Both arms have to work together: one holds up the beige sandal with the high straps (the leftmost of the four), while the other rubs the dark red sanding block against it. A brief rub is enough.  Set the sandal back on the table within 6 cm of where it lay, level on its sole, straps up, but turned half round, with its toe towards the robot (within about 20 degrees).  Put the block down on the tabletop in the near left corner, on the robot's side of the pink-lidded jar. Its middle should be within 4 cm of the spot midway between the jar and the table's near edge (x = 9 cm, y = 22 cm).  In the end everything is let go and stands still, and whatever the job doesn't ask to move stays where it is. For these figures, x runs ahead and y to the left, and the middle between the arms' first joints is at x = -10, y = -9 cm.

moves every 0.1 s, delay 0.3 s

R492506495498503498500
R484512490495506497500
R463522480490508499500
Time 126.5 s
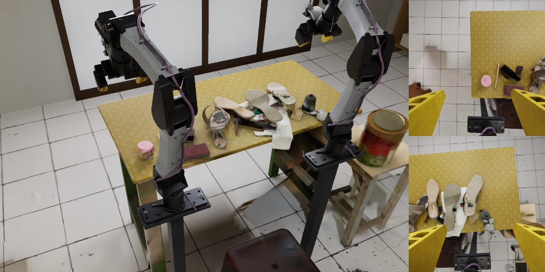C538 R596643570482587545593500537094 L436647499482590541590499543094

R449527473487512501500
R440532468484515503500
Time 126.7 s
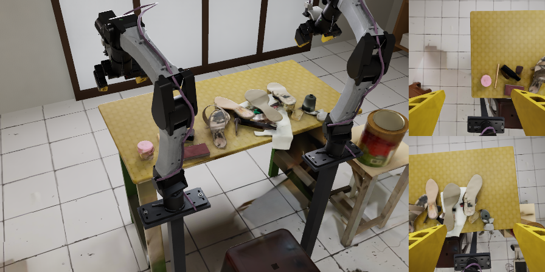C538 R595644570484588545593499537094 L436647499482590541590499543094

R438536466482518503500
R440538466480521503500
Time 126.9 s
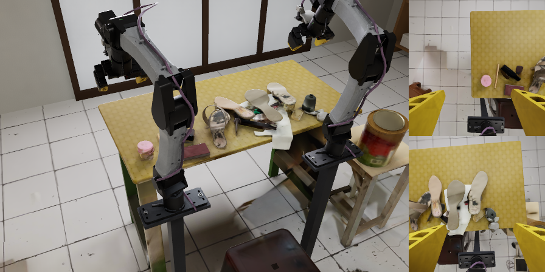C538 R587647566483590541593500537094 L436647499482590541590499543094

R440538466480522502500
R439536467480522502500
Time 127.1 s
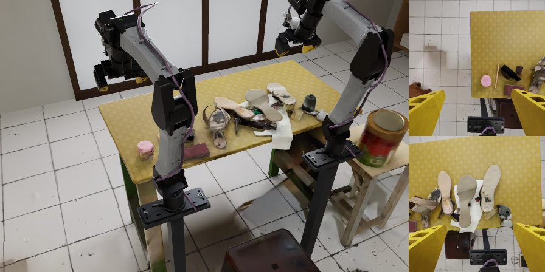C538 R575652561482592535593504536094 L436647499482590541590499543094

R438535466481522502500
R434532467481521503500
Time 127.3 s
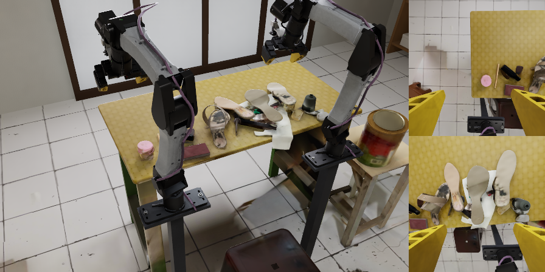C538 R564658555483595526595508530094 L436647499482590541590499543094

R431528467482520504500
R430529470484519505500
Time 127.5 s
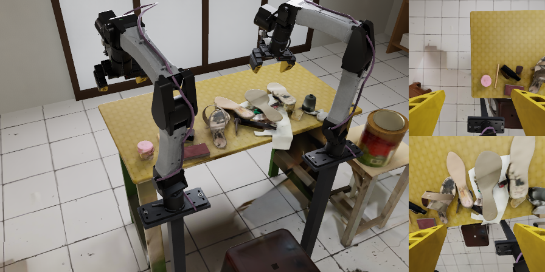C538 R554665550486597518597510522094 L436647499482590541590499543094

R431532471485518504500
R437537475487515502500
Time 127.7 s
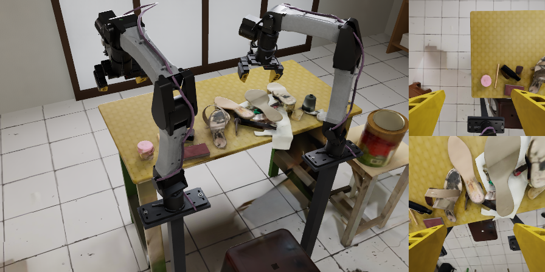C538 R543671544488599510598511513094 L436647499482590541590499543094

R442541479489513501500
R458537485492510499500
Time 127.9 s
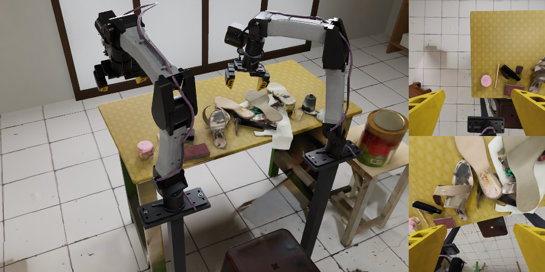C538 R532676540486599503599513505094 L436647499482590541590499543094

R471531489495507498500
R484516494497505499500
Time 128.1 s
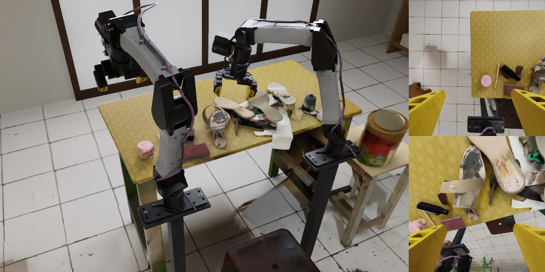C538 R522683536486599498599514498094 L436647499482590541590499543094

R492505497498503500500
R497500498
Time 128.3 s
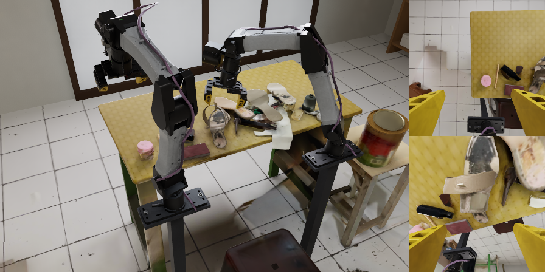C538 R515690534486599495599513494094 L436647499482590541590499543094

R499499497
R500500497
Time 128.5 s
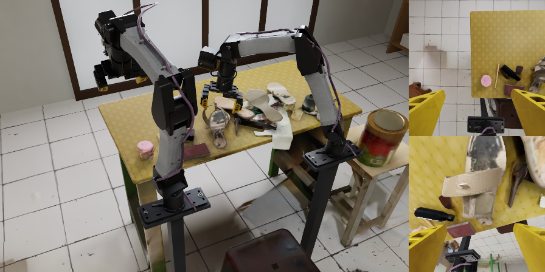C538 R513693533486599495599513492094 L436647499482590541590499543094

R501500497
R501500497
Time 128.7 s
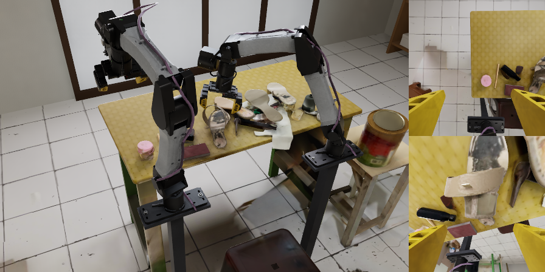C538 R512693533486599495599514491094 L436647499482590541590499543094

R501500497
R501500497
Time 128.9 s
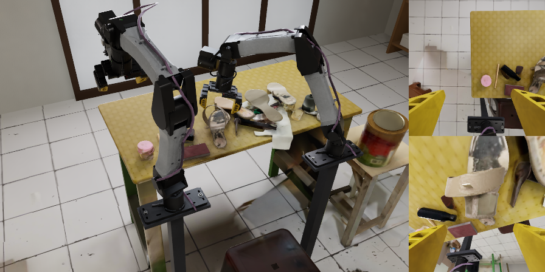C538 R512693534485599495599514491094 L436647499482590541590499543094

R501500497
R501500497
R501500497
R502501497
R504503497499500497500
R504503497499500497500
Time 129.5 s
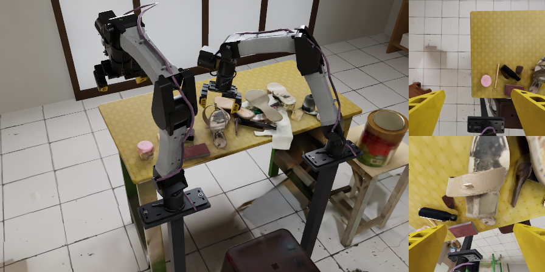C538 R511692534484599495598515491094 L436647499482590541590499543094

R504502498
R503502498
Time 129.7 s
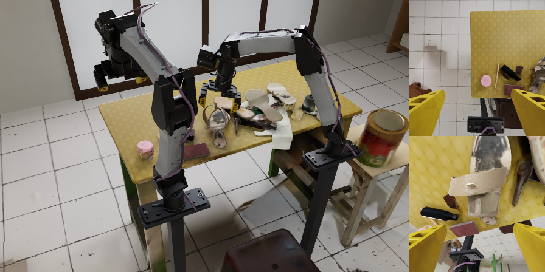C538 R511692534484599495598515490094 L436647499482590541590499543094

R503502498
R503502498
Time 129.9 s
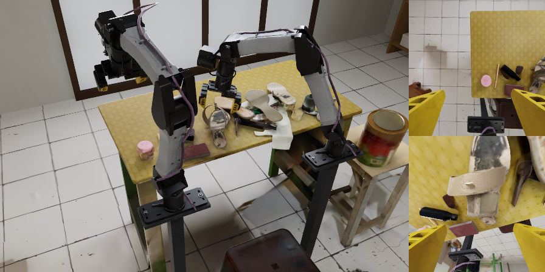C538 R511692533485599494598515490094 L436647499482590541590499543094

R503502498
R503502498
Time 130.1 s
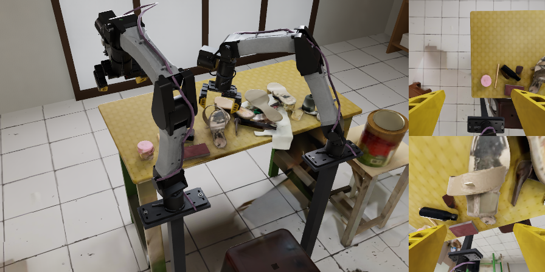C538 R511692533485599494598514490094 L436647499482590541590499543094

R503502498
R503502498
R503502498
R503502498
R495508500498507499500
R487514501496514500500
R489528502496513499500
R495538502497508498500
R501538501498504498500
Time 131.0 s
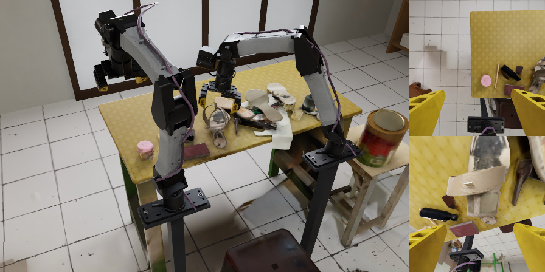C538 R511693533485599494598514487094 L436647499482590541590499543094

R505536501499502497500
R502527502
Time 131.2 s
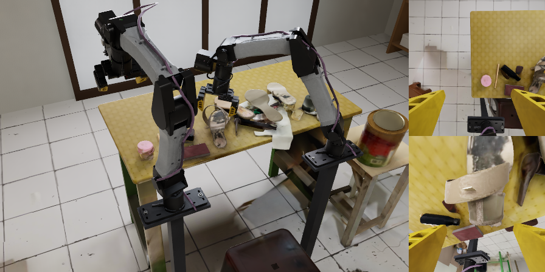C538 R509697534486599493597513481094 L436647499482590541590499543094

R500519503
R501515503
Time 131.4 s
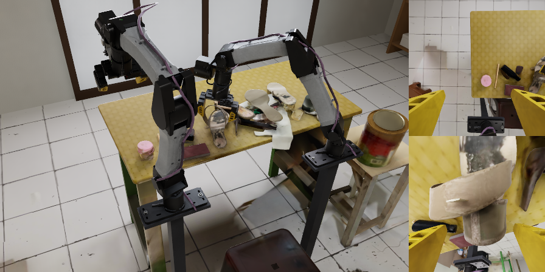C538 R510703533488599492597510479094 L436647499482590541590499543094

R504515503500501499500
R505513502499501498460 L507506502500508500476
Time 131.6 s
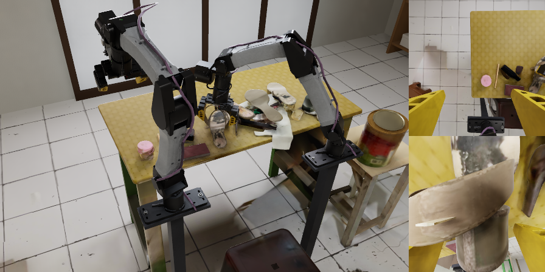C538 R510706533489599492597509479094 L436647499482590541590499543094

R504510502499501498460 L515511503501516500476
R504508501499501498460 L526522501499528501486
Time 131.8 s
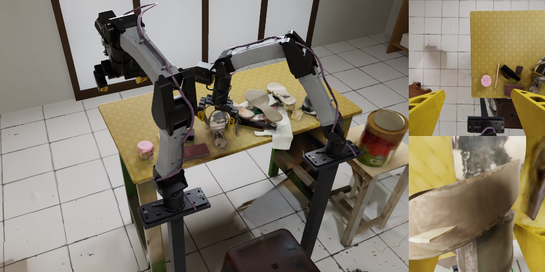C538 R510708533488599492597510479094 L436647499482590541590499543094

R503507501500500499460 L534525499500537503500
R503507501500500499460 L540528498500545505500
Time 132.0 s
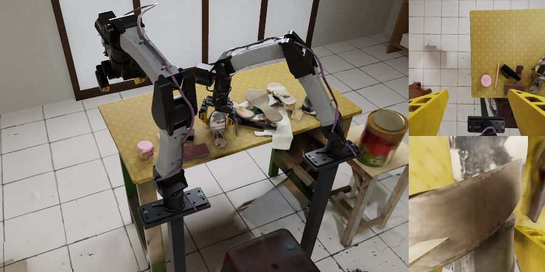C538 R510709533488599492597510479070 L436649499483590540591499541078

R504507501500500499460 L541530499500549505500
R504507502 L540531500499551505500
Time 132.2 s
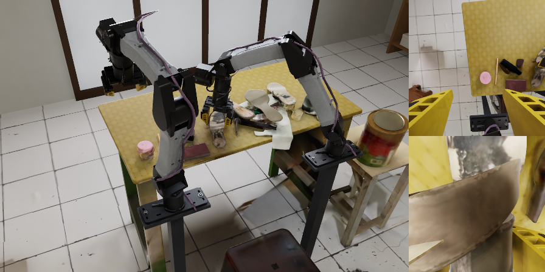C538 R510709533488599492597510479063 L439654499489592538595499530071

R504507501 L540532501499552505500
R514495497498500494490 L540533500499552505500
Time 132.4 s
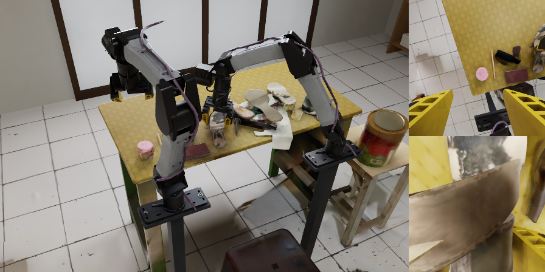C538 R510709533488599492597510479063 L445660497496593537599500510071

R525482493496500490490 L541533499500552505500
R526460495496494491490 L539532502502552506500
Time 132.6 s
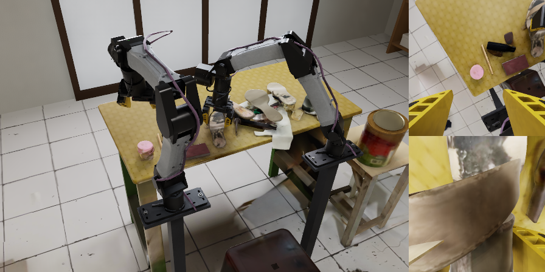C538 R510709533488599492597510479063 L451667496504594534599501486071

R521440499497488495490 L538532505503551506500
R511437507500474502490 L541538511504550505500
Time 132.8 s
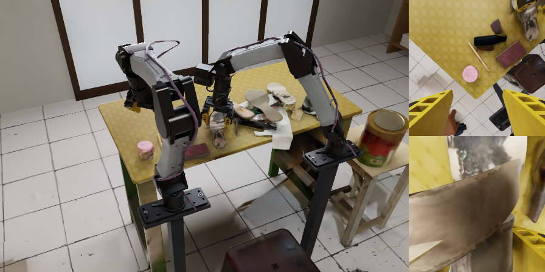C538 R511708533489599491597508479063 L457674496511595529592501462071

R507443515502462506490 L544544515503548504500
R515456515504456507490 L544551515501539501500
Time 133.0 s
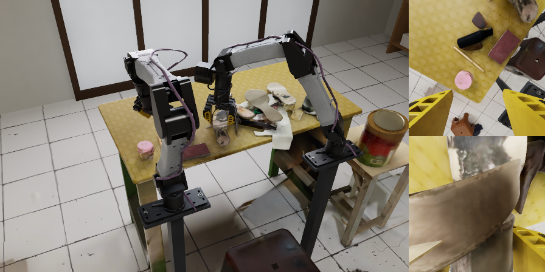C538 R513704532494599489598504480063 L463680496515596523579502439071

R521464513505453507490 L542552514499529500500
R522474508505458506490 L532542510498517499500
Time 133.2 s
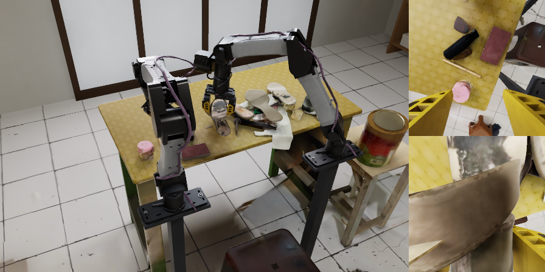C538 R511693533491599489599508491063 L470686496518596519561504421071

R518471505506464508490 L525532508498509499500
R512473502505475508490 L513516506500504499500
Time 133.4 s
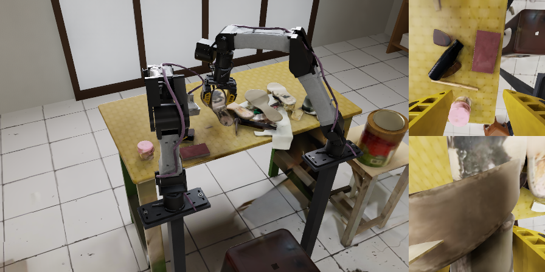C538 R511687537489599490599512511063 L477696498521597512543502410071

R509478500504485506490 L506507504
R508486500502492503490 L503501501
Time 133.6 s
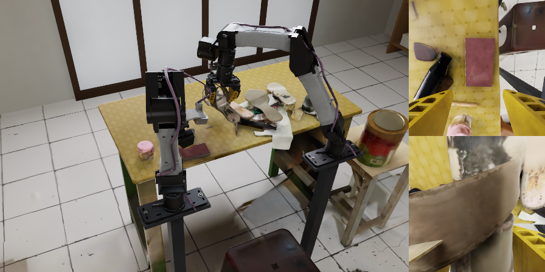C538 R514686538490599489595513530063 L483703499523597507534499406071

R507490500501495502490 L502501498
R506491500500497502490 L502501496
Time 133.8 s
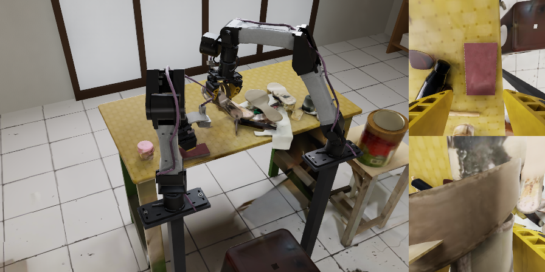C538 R515683538488599490590515541063 L484706500523597508532500405071

R506491500500498502490 L502501496
R506491501 L502501495
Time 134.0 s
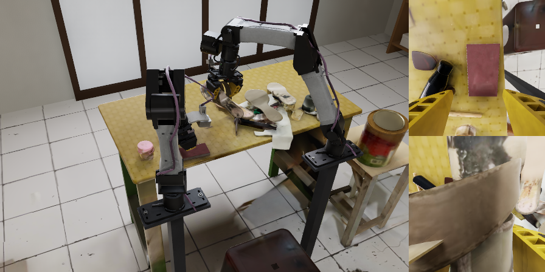C538 R515682538487599490588516544063 L484706501523597509532501405071

R506491501 L502501495497499499500
R506491501 L502501495497499499500
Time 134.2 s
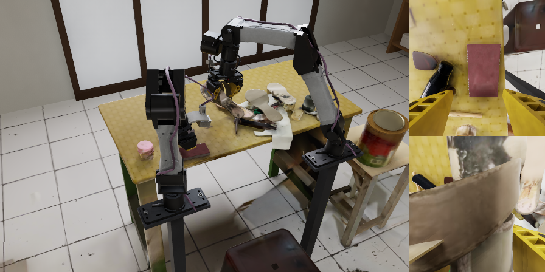C538 R515682538488599490588516545063 L484706501523597509532502405071

R505491501 L502501495497499499500
R505491501 L502501495
R505491501 L502501495
R505491501 L502501495
